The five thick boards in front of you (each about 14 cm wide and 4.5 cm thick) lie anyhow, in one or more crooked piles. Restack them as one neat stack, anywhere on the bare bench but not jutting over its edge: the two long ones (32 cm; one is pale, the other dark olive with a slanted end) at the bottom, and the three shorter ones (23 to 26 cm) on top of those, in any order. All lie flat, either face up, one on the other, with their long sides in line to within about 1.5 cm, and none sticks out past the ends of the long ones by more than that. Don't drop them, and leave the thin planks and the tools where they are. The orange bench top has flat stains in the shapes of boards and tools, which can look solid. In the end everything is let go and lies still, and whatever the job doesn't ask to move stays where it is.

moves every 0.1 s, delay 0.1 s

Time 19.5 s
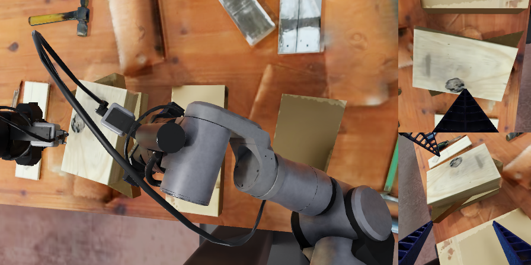C572 R419654246428569505540535585103e513637217 L375653249519598500496501400000e327586196

L481511509487463489500e498506496
L476513511485457489500e498507495
L471513514484454488500e498507495
L468513515485454489500e498506495
L466513513486459491500e498506494
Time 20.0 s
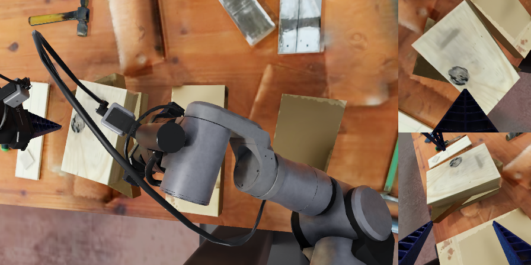C572 R419654246428570505540535585103e513637217 L367658254540591498555474421000e326589194

L470510509490468493500e498505495
L479506506494480496500e499503496
L491502502498492498500e499501498
L498501501
hold
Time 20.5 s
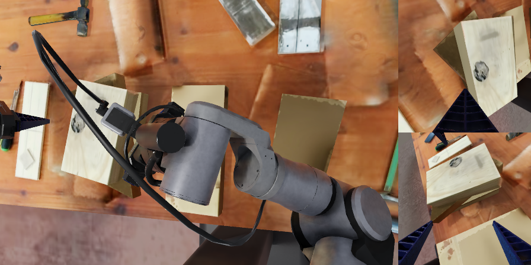C572 R419654246428570505540535585103e513637217 L355662257550586506580457460000e326591192

hold
hold
R495502500503499499500e499499501
R483507500510496497500e496495506
R471513499517491495500e492490512
R466516495521488494500e490487515
